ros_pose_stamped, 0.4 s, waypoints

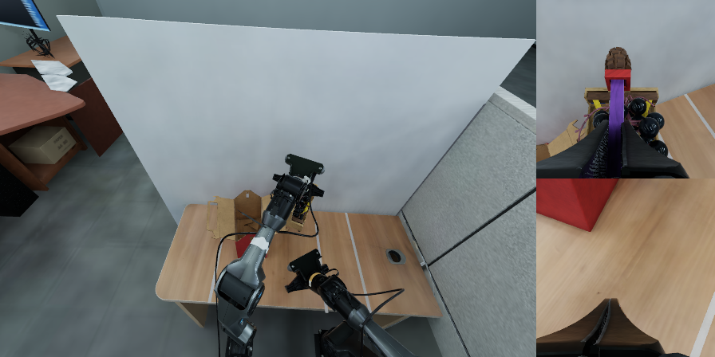R 190 -30 112, 49 31 -81, 53 -85 0, 0. L 395 -10 372, 71 -22 -67, -32 -95 -3, 11. Camera -120 79 924, 69 3 -72, 8 -100 3
right_pose: {position: {x: 0.1896, y: -0.0304, z: 0.1125}, orientation: {x: -0.915, y: -0.264, z: -0.293, w: 0.083}}
right_gripper: {position: 0.0000}
left_pose: {position: {x: 0.3948, y: -0.0102, z: 0.3716}, orientation: {x: 0.901, y: -0.156, z: 0.402, w: 0.054}}
left_gripper: {position: 0.0109}

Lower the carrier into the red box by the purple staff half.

right_pose: {position: {x: 0.1896, y: -0.0305, z: 0.1124}, orientation: {x: -0.915, y: -0.264, z: -0.293, w: 0.083}}
left_pose: {position: {x: 0.3640, y: 0.1026, z: 0.3957}, orientation: {x: 0.885, y: 0.052, z: 0.460, w: -0.042}}
left_gripper: {position: 0.0000}
